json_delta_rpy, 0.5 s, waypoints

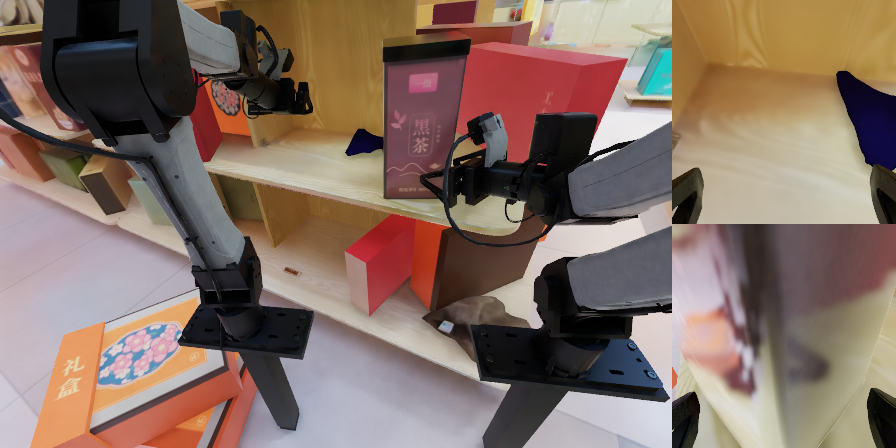R 268 -95 52, 65 74 -18, 74 -67 -3, 98. L 435 241 135, 82 -18 -54, -20 -98 2, 98. Camera -256 -3 319, 78 19 -59, 17 -98 -9

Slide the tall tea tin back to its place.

{"right": {"position": {"x": 10.2, "y": 38.8, "z": 5.6}, "rotation": {"roll": -0.3, "pitch": -1.6, "yaw": 1.0}}, "left": {"position": {"x": -43.2, "y": 70.1, "z": 14.7}, "rotation": {"roll": -0.3, "pitch": -6.7, "yaw": 3.4}, "grip": 1.00}}
